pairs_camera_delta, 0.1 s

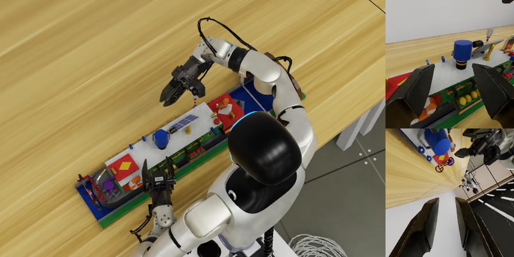R -72 -71 1511, -66 74 12, 38 47 -80, 23. L -95 88 1544, -15 -84 52, 99 -12 8, 50. Camera 1554, 0 -47 -88

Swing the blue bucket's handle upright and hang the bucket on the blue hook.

R: position x=+2 y=-3 z=+1 rotation rx=+4.4 ry=-3.8 rz=-1.4 grip=-1 | L: position x=+14 y=-20 z=+6 rotation rx=+0.3 ry=+2.1 rz=+3.0 grip=+1
